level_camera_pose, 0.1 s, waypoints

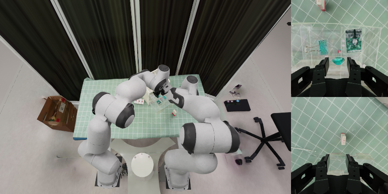R 270 1071 595, -5 100 7, -83 0 -56, 34. L 123 1087 673, 0 100 0, -82 0 -57, 37. Camera 1265, 0 86 51, 100 0 0
R568768399495600507417500444034 L531772418500600500418500443037

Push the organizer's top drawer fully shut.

R568768399495600507417500444035 L530763416500600499424500435043
